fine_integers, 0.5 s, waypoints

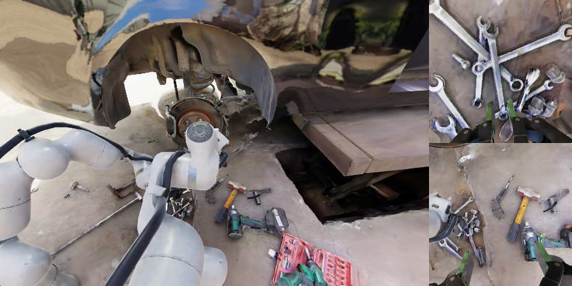R 347 -328 392, 49 -2 -87, 2 -100 4, 88. L 437 -110 23, 8 3 -100, 38 -92 0, 22. Camera -244 -368 980, 79 2 -61, 2 -100 0
34685,-32813,39232,30097,380,7873,8759,43732,-10958,2260,-30637,-6132,-1295,2205

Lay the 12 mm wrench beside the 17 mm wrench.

34685,-32813,39232,30097,381,7873,8760,43600,-11071,-1790,-30546,-6275,-1382,2203
